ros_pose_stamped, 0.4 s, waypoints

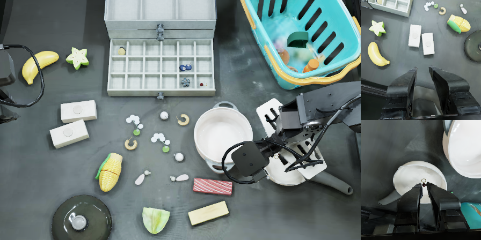R -13 -204 55, 0 -1 -100, 86 51 0, 6. L 43 295 136, 15 -44 -88, -95 -31 -1, 20. Camera -254 -2 850, 36 -1 -93, 0 -100 1
right_pose: {position: {x: -0.0126, y: -0.2045, z: 0.0551}, orientation: {x: 0.494, y: 0.870, z: -0.004, w: 0.003}}
right_gripper: {position: 0.0065}
left_pose: {position: {x: 0.0425, y: 0.2948, z: 0.1363}, orientation: {x: 0.784, y: -0.573, z: 0.195, w: 0.139}}
left_gripper: {position: 0.0203}

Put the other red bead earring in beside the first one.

right_pose: {position: {x: 0.0179, y: -0.1788, z: 0.0855}, orientation: {x: 0.495, y: 0.869, z: -0.006, w: 0.001}}
right_gripper: {position: 0.0000}
left_pose: {position: {x: 0.0427, y: 0.2947, z: 0.1365}, orientation: {x: 0.784, y: -0.573, z: 0.194, w: 0.137}}
left_gripper: {position: 0.0205}
